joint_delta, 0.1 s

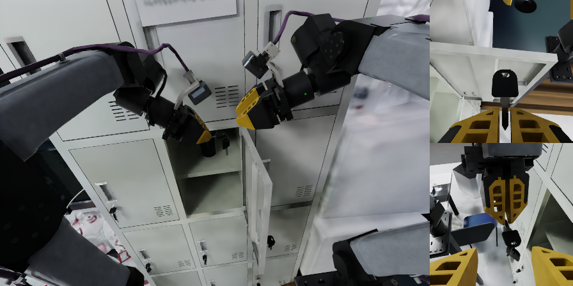R joints 10 67 77 -62 -59 -47, 215 -48 551, 16 90 -40, 98 -17 0, 38. L joints -17 83 89 -79 50 59, 233 31 503, -3 -79 -62, -99 -5 12, 4. Camera -140 22 727, 83 -2 -56, -9 -99 -10

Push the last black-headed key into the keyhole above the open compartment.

L495478517523538505496
